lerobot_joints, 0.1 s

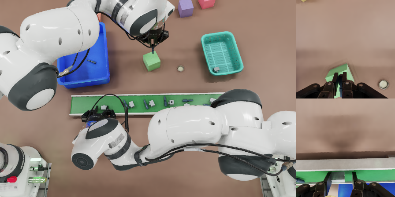R joints 82 59 2 -70 -57 120 -62, 227 217 43, 70 1 -71, -1 100 1, 40. L joints -55 42 8 -83 -3 126 -48, 499 -4 115, 5 1 -100, 3 -100 -1, 9. Camera -86 0 1038, 34 2 -94, 0 -100 -2
{"right_j1.pos": 82.1, "right_j2.pos": 58.8, "right_j3.pos": 2.4, "right_j4.pos": -69.7, "right_j5.pos": -57.2, "right_j6.pos": 119.8, "right_j7.pos": -62.0, "right_grip.pos": 46, "left_j1.pos": -54.6, "left_j2.pos": 41.5, "left_j3.pos": 8.0, "left_j4.pos": -83.1, "left_j5.pos": -3.4, "left_j6.pos": 126.5, "left_j7.pos": -47.8, "left_grip.pos": 11}

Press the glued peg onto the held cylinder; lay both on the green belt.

{"right_j1.pos": 82.5, "right_j2.pos": 58.4, "right_j3.pos": 2.1, "right_j4.pos": -70.1, "right_j5.pos": -57.4, "right_j6.pos": 119.4, "right_j7.pos": -61.7, "right_grip.pos": 46, "left_j1.pos": -54.6, "left_j2.pos": 41.5, "left_j3.pos": 8.0, "left_j4.pos": -83.1, "left_j5.pos": -3.4, "left_j6.pos": 126.5, "left_j7.pos": -47.8, "left_grip.pos": 0}
